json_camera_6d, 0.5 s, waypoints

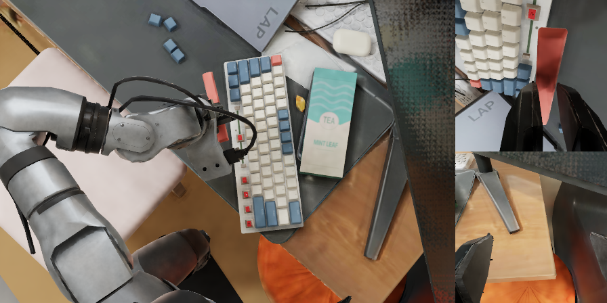R 200 247 750, 64 -61 46, 72 68 -11, 80. L -21 -60 831, 27 -15 95, -91 28 30, 16. Camera 878, 0 -19 -98
{"right": {"position": [0.200, 0.247, 0.750], "rotation": [0.245, -0.400, -0.883, 0.724, 0.681, -0.107], "gripper": 0.080}, "left": {"position": [-0.021, -0.060, 0.831], "rotation": [0.314, 0.947, 0.063, -0.910, 0.282, 0.303], "gripper": 0.016}}

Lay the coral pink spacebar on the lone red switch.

{"right": {"position": [0.200, 0.247, 0.750], "rotation": [0.246, -0.400, -0.883, 0.724, 0.682, -0.107], "gripper": 0.080}, "left": {"position": [0.005, -0.030, 0.837], "rotation": [0.186, 0.980, 0.071, -0.936, 0.155, 0.316], "gripper": 0.009}}
